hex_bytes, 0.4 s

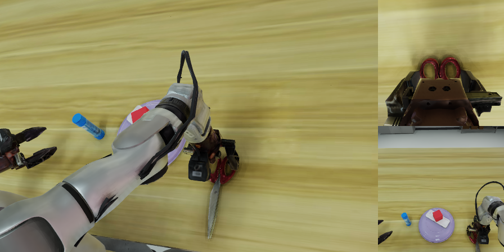R -245 719 315, -5 99 -15, 96 1 -28, 63. L -646 631 412, 73 41 54, -60 1 80, 70. Camera 733, -35 81 47, 92 40 0

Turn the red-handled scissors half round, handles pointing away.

80F8098007F98047FFB938008008008008008001EA
